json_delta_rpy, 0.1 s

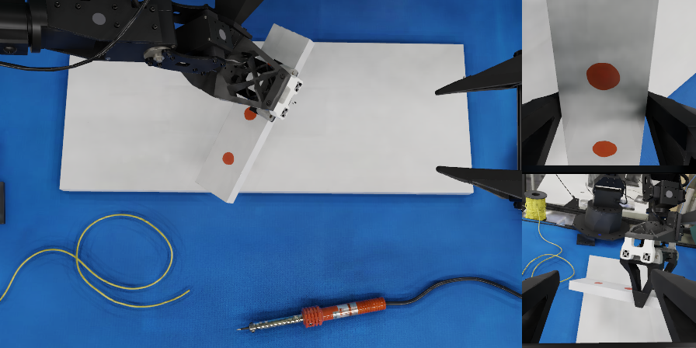R -7 -182 284, -2 100 -3, 98 2 18, 65. L 85 -9 134, 8 -47 -88, -52 -77 36, 54. Camera -150 4 771, 20 -2 -98, 2 -100 2

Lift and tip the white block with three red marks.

{"left": {"position": {"x": -4.2, "y": 0.4, "z": 5.3}, "rotation": {"roll": -2.6, "pitch": -1.9, "yaw": -2.6}, "grip": 0.19}}
